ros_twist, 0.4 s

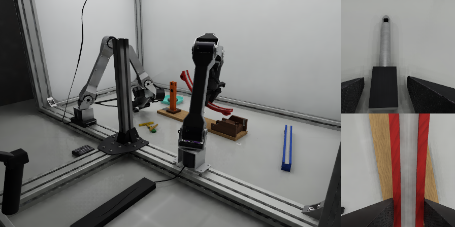R 390 -116 116, 10 19 -98, 96 -26 5, 28. L 320 300 15, 27 71 -65, 94 -35 1, 49. Camera -594 -693 500, 72 59 -36, 63 -78 0

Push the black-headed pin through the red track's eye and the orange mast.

right_twist: {linear: {x: 0.000, y: 0.000, z: 0.000}, angular: {x: 0.00, y: 0.00, z: 0.00}}
right_gripper: {position: 0.000}
left_twist: {linear: {x: 0.000, y: -0.001, z: 0.002}, angular: {x: 0.02, y: 0.01, z: -0.01}}
left_gripper: {position: 0.005}
